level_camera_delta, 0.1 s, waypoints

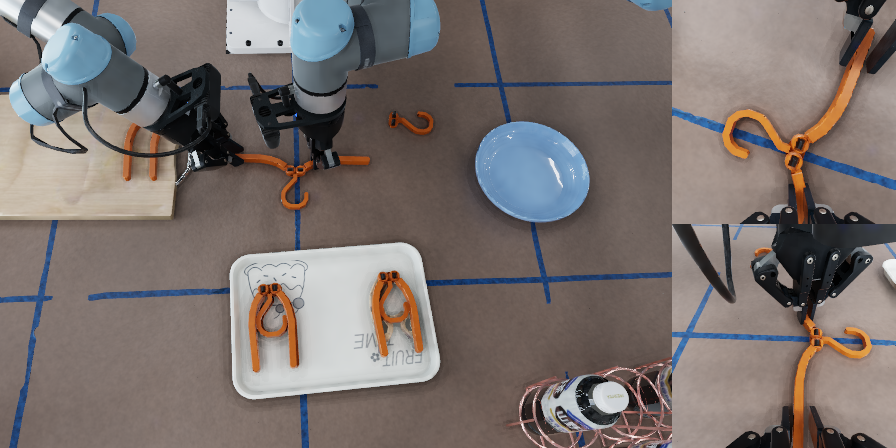R -130 794 493, 57 82 4, 7 0 -100, 23. L 12 797 489, 0 100 0, -35 1 94, 10. Camera 814, 5 91 42, 100 -6 0

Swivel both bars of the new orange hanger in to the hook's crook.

R500500500499499500501 L502498492500529500490
